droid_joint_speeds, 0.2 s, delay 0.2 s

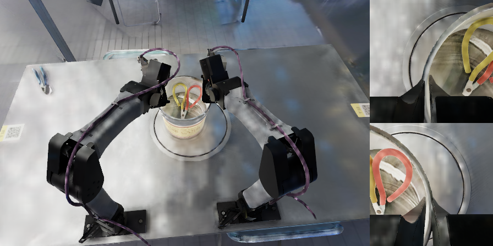R joints 17 88 72 -32 14 19, 389 -139 180, 70 -3 -72, -9 -99 -5, 6. L joints -30 96 80 -35 -21 -30, 392 52 178, 70 1 -72, 9 -99 8, 3. Camera -118 -16 835, 52 -3 -85, -9 -100 -2

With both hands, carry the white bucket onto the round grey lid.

[0.00, -0.01, 0.01, 0.00, 0.01, 0.01, 1.00, -0.01, -0.02, -0.02, 0.02, -0.03, -0.01, 1.00]
